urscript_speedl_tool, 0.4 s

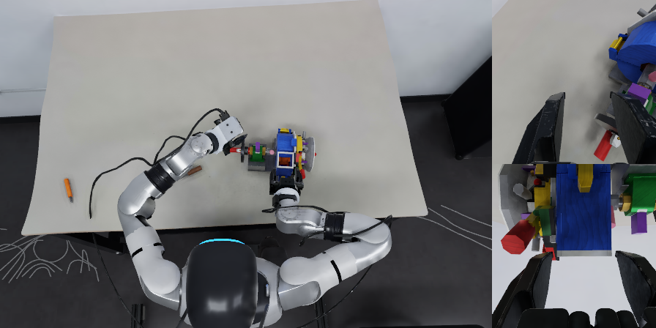R 100 907 308, 5 51 86, -100 0 6, 51. L -21 884 416, 63 54 56, 51 26 -82, 35. Camera 1051, -1 94 34, 100 1 0

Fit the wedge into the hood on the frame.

speedl(in_tool([-0.087, 0.023, -0.019, 0.03, 0.10, 0.24]), a=5) # right
rq_move(100) # right
speedl(in_tool([-0.198, -0.002, -0.098, -0.22, 0.01, -0.15]), a=5) # left
rq_move(143) # left
